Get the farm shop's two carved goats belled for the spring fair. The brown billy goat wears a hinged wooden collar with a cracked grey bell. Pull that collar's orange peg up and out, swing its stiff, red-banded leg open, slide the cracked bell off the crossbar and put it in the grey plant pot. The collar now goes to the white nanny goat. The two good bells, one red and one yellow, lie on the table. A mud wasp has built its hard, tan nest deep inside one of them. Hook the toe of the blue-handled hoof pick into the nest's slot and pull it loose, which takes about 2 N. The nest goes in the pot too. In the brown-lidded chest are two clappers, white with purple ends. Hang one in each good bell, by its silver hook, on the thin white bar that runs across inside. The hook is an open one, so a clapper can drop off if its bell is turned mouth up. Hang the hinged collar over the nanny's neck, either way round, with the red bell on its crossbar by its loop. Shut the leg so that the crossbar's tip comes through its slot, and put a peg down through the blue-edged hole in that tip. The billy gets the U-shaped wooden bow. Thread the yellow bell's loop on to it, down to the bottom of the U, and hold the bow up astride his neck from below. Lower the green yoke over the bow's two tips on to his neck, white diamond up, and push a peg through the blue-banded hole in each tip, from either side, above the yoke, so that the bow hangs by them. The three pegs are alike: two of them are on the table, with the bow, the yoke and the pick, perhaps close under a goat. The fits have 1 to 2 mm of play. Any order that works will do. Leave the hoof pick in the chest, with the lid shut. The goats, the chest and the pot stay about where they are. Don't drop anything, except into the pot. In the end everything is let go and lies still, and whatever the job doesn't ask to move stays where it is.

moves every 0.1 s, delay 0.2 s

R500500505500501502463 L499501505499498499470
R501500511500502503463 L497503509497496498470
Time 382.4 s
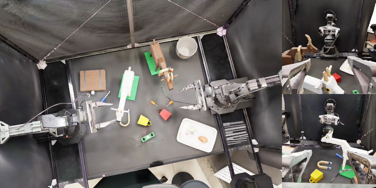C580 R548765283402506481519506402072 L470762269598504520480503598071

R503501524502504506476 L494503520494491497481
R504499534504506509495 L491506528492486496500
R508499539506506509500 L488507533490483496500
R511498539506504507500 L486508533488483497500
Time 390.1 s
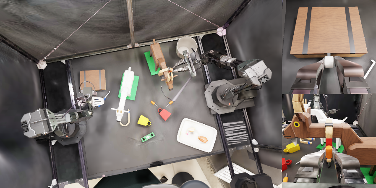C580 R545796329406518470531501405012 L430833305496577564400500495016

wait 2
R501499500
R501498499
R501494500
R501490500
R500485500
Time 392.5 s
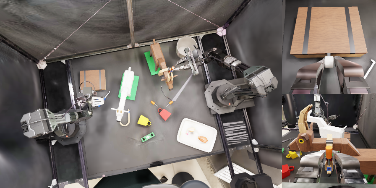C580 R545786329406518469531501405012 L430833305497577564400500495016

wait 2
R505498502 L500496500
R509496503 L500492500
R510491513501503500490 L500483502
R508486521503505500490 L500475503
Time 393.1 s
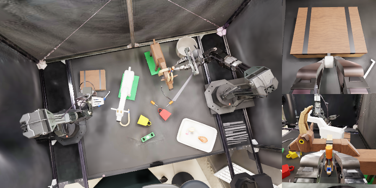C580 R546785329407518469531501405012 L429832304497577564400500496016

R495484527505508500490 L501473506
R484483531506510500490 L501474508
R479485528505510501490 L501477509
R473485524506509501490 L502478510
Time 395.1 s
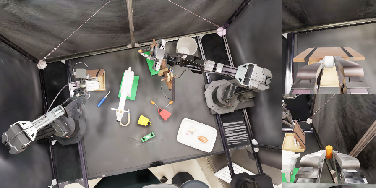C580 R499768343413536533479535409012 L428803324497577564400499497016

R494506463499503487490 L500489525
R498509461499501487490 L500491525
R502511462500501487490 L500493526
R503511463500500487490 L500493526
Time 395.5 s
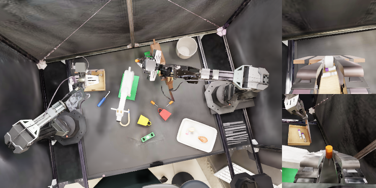C580 R497771331421549537481537409012 L427800331497577564400499496016

R506513463499499487490 L500495525
R509515463499498487490 L500496525
R510517464499498487490 L500497526
R511518465499497487490 L500498526
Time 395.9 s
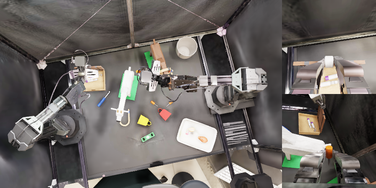C580 R500776318431562536487538408012 L427799338497577564400499496016

R513519466498497487490 L500500525
R514519466498497487490 L500500525
R509512478499498492490 L501500518
R509513477499497492490 L500501517
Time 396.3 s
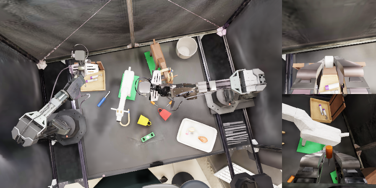C580 R505784307441574532495536407012 L427800345497577564400499496016

R511516475498497490490 L500502519
R515521469497496488490 L500503522
R510513477499496492490 L501502517
R511513478499497492490 L501503515
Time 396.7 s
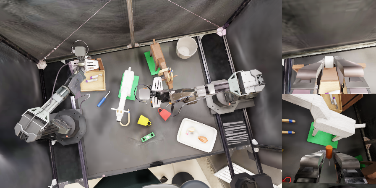C580 R509789299448581529500534406012 L426801350497577564400499496016

R513516476498497490490 L501503515
R517520470498496488490 L501504517
R518521467498496488490 L500504516
R519521467498496488490 L500505514
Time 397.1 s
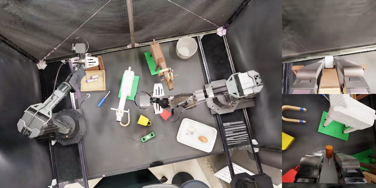C580 R514795291458587524507530405012 L426802354497577564400499496016

R518519470498496488490 L501504513
R519520471497496488490 L501503511
R519520470497496488490 L501502509
R519519471498496488490 L501502507
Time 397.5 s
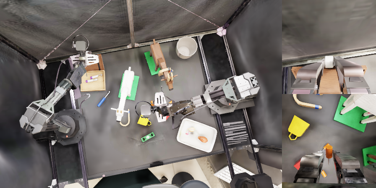C580 R522804279473594519515523404012 L426805359497577564400499496016

R519520470498495488490 L501500506
R519520469497495488490 L501500504
R519519471497496488490 L501498503
R519519470498496488490 L501498503501499499520
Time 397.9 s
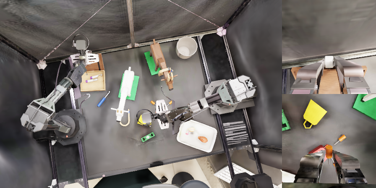C580 R528810270485598515520518404012 L426805360497577564400500496016

R520520470498496488490 L501498503501499499520
R520519470497495489490 L502498503501499500515
R520520470497495489490 L501497503
R520521470497496489490 L501496503
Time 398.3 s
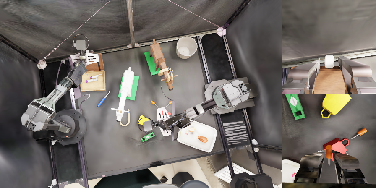C580 R535818260500599511525511404012 L426806360497577564400500495033

R519520473497496489490 L502496502
R515521479498496492490 L502497502
R510521485499497494490 L501497501
R506519489499497496490
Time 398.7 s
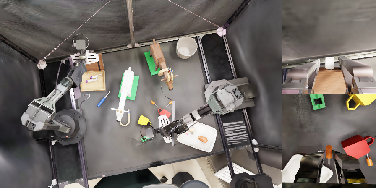C580 R542827249514599507530502405012 L425806360496577564400500494034

R504514493499498498490
R501510496 L502499500
R501510498
R501511500
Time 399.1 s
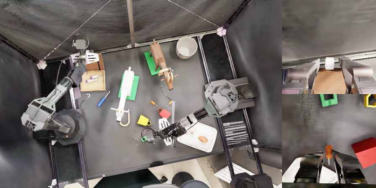C580 R544832247518598506530500405012 L425806360496576564400500494034

R503511501
R504509502
R505508501501497499490
R504508502
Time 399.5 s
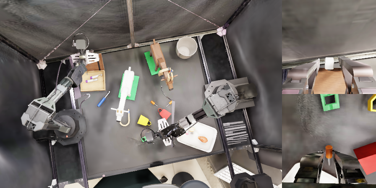C580 R543835246517598505530500405012 L426806360496576564400500494034

R504508502
R504506502
R505503502
R505503502501498499516
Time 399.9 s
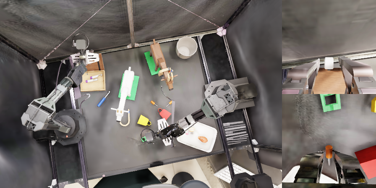C580 R543838246517598505531500405012 L426806360496576564400500494034

R505503502501498499516
R505503502501498499513
R504502501
R503501502
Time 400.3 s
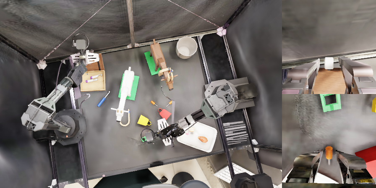C580 R543838246517598505531500405026 L426806360496576564400500494034

R502500502
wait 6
R501500502
R501500501
R502500501
R502500501
R501495501 L500495497
R500490501 L500492493
R499478502 L500485488
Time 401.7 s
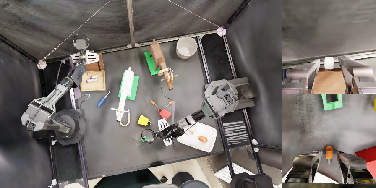C580 R543838246517598506532500405027 L426805360496576564400500494034

R497465502499500503500 L501481483
R498457509496500507522 L504484483501502499505
R501455515494500510522 L508490485501503500505
R504465518495501509513 L507496488501503500500
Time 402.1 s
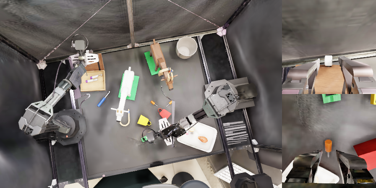C580 R545833247519598507532500405032 L427799357497575565400501494035

R506470524495501509500 L514498487503506500500
R508472529495500509500 L521496487506508499500
R507472529495501509500 L524497487507509499500
R507474532495502510500 L528497488507510499500
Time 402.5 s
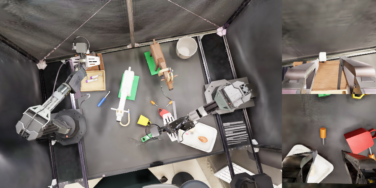C580 R548821254507600500534498406049 L432795353502572569400503500038

R509476534495501510500 L528497489508511499500
R509478532495501510500 L527498490507511500500
R510479532495502509500 L528499491507512500500
R510480534495502510500 L528500492507512500500
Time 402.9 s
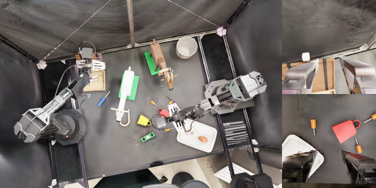C580 R551812265496600494534496406049 L443792350513564576401505512038

R509482532495502509500 L525501493507511500500
R509482532496502509500 L526502493506512500500
R510482533496502510500 L527503494505513501500
R509483531496502509500 L524505494504512501500
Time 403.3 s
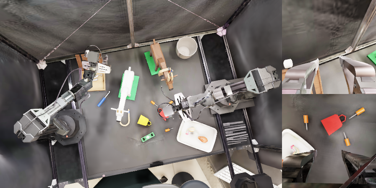C580 R555806276485598489535495406049 L453789349525556579403507525038

R510484532496503509500 L524505494503512501500
R511483533495503510500 L524503495502512501500
R511484533496503510500 L523503495502512501500
R510484534496504510500 L525499497502512500500
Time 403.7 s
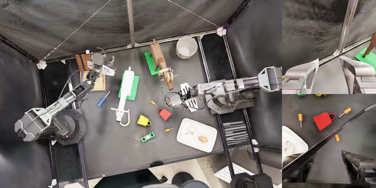C580 R559799287473595485535495407049 L462788347537551577408506540038

R510485534496504510500 L527496497501513500500
R509486533496504510500 L526495498501513500500
R508486534496504511500 L527495497500514499500
R507487535496504511500 L527495498500514499500
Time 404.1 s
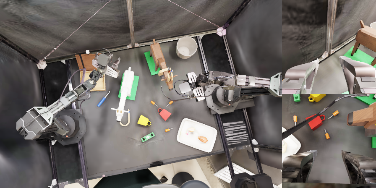C580 R563793300460590483534497406049 L471786345550549572416506554038

R505490531496505509500 L522496500500512500500
R500493532496505511500 L522497499499512500500
R495494534496504513500 L525497498499514500500
R495497531495505511500 L520498499499511500500
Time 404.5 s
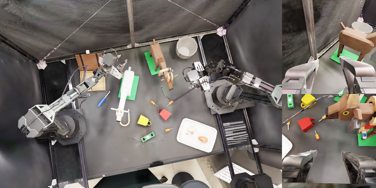C580 R565789311448583482533501405049 L481784343562548562427507568038

R488504529494504510500 L522499496499511501500
R480511528494502511500 L526500493499513502500
R479513526494502509500 L525501493499512502500
R476518523494503508500 L527503489499512504500
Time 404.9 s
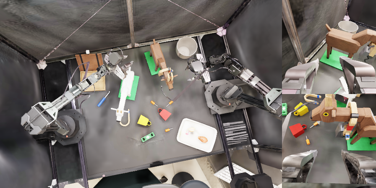C580 R562788321436574482531504405049 L490783341571550550439508579038

R472521518494502507500 L531504484499512505500
R472522515495502506500 L531504484500512505500
R478518510496502504500 L533504482500512505500
R483515504496501503500 L534504482500511506500
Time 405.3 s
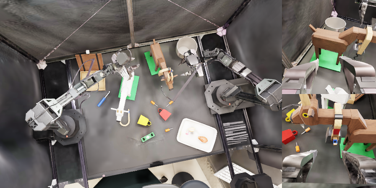C580 R553795329429568481529503404049 L500784336575554539450507587038

R487512502496500502500 L532504483501510506500
R492507501496500501500 L530503483502509506500
R495504500497501501500 L526501486501507505500
R496501500 L522501488501506504500
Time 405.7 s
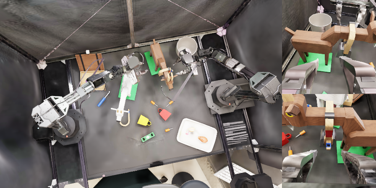C580 R549799330428566479529502404049 L511786329575560529461504592038

R497501500 L518501491501505503500
R499502500 L515500493501504502500
R499502499 L512498495
L509498496501501501500
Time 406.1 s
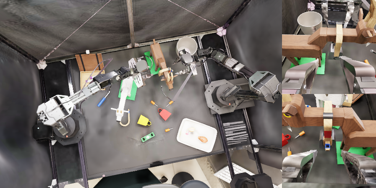C580 R549799331427565479529502404049 L517787325574563524468501595038

L509499496500501501500
L509498497500502501500
L509499496
L509498496500501500500
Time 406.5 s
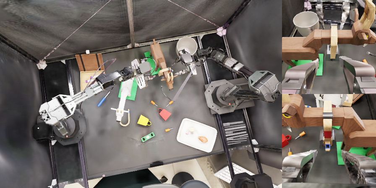C580 R548799330427565479529501404049 L520787324573565523470500595038

L507498497
L505498498
L503498500
L502497501
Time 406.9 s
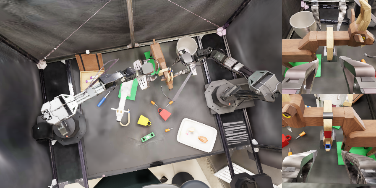C580 R548799330427565479529501404049 L522787323572566522471500596038

L502497501
L502498501
L502498501
L502498500
L501498501
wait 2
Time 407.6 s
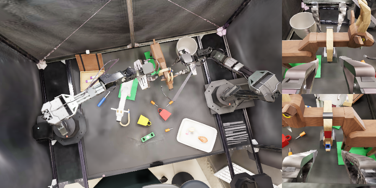C580 R548799330427565479529501404049 L522787323572565522471500596038

hold
R497502500 L502502500
R495505498 L505504501
R490507496 L509508502
R489509495 L511508502
R489509495 L511508501
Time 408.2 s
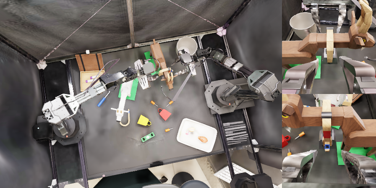C580 R547801330427565479528501404049 L524788323573565522471500596038

R493507496 L507505501
R494505497 L506504501
R494504497 L505504501
R493505497 L506505502
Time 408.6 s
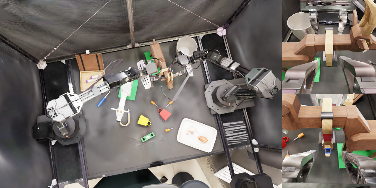C580 R544803329427565479528501404049 L527790324573565522471500596038

R493505496 L506504502
R495504498 L504503501
R496503498 L503503500
R496503498 L503502500
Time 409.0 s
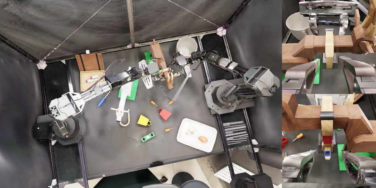C580 R542805328427565479528501404049 L529792324573565522471500596038

R497502498 L502502500
R498500498
R499500498
hold
